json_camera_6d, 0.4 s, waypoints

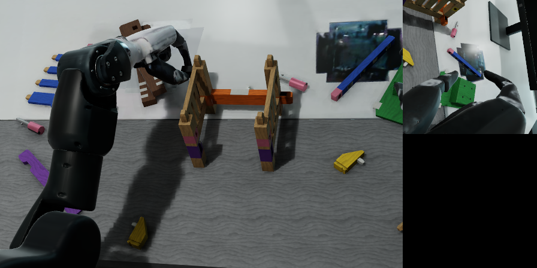R 252 -80 696, -24 -22 95, 10 -97 -20, 34, tips 2 86 173, 5 143 186, -7 91 119, -28 92 121, -46 95 119. L -22 -101 898, 64 49 59, 18 -84 51, 11, tips 14 109 162, 16 146 169, 22 103 108, 41 105 108, 58 110 105. Camera 720, -19 -61 -77
{"right": {"position": [0.252, -0.080, 0.696], "rotation": [-0.966, -0.052, -0.255, 0.105, -0.974, -0.199], "gripper": 0.034, "thumb": [0.002, 0.086, 0.173], "index": [0.005, 0.143, 0.186], "middle": [-0.007, 0.091, 0.119], "ring": [-0.028, 0.092, 0.121], "little": [-0.046, 0.095, 0.119]}, "left": {"position": [-0.022, -0.101, 0.898], "rotation": [-0.746, 0.222, 0.628, 0.180, -0.841, 0.511], "gripper": 0.011, "thumb": [0.014, 0.109, 0.162], "index": [0.016, 0.146, 0.169], "middle": [0.022, 0.103, 0.108], "ring": [0.041, 0.105, 0.108], "little": [0.058, 0.110, 0.105]}}

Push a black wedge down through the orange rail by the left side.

{"right": {"position": [0.252, -0.080, 0.696], "rotation": [-0.966, -0.052, -0.255, 0.105, -0.974, -0.199], "gripper": 0.040, "thumb": [0.002, 0.086, 0.173], "index": [0.005, 0.143, 0.186], "middle": [-0.007, 0.091, 0.119], "ring": [-0.028, 0.092, 0.121], "little": [-0.046, 0.095, 0.119]}, "left": {"position": [-0.020, -0.096, 0.902], "rotation": [-0.739, 0.224, 0.636, 0.190, -0.835, 0.516], "gripper": 0.000, "thumb": [0.014, 0.108, 0.162], "index": [0.016, 0.146, 0.169], "middle": [0.022, 0.103, 0.108], "ring": [0.041, 0.105, 0.108], "little": [0.058, 0.110, 0.105]}}
